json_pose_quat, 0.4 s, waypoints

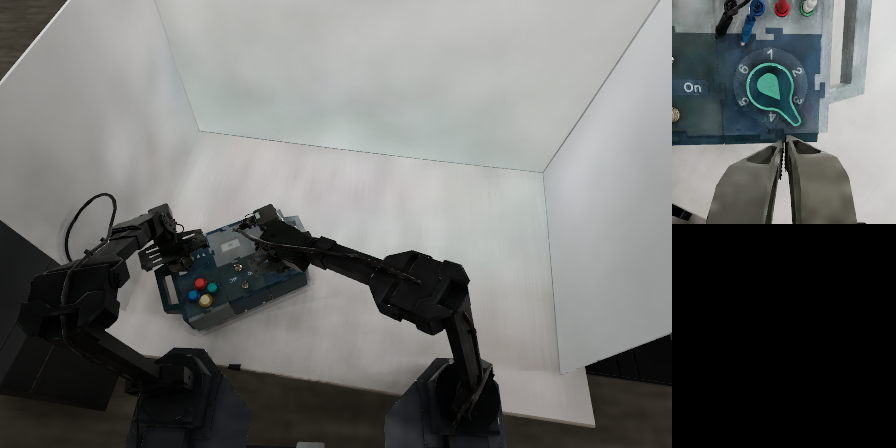R 282 91 143, 17 2 -99, 45 -89 6, 0. L 287 347 110, 0 -1 -100, -45 89 -1, 0. Camera -98 -33 995, 51 1 -86, 3 -100 1
{"right": {"position": [0.282, 0.091, 0.143], "rotation": [0.010, 0.969, 0.233, 0.084], "gripper": 0.000}, "left": {"position": [0.287, 0.347, 0.110], "rotation": [0.003, 0.232, -0.973, 0.004], "gripper": 0.000}}

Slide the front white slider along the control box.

{"right": {"position": [0.286, 0.094, 0.154], "rotation": [0.004, 0.968, 0.231, 0.094]}, "left": {"position": [0.307, 0.369, 0.134], "rotation": [0.002, 0.235, -0.972, 0.004]}}
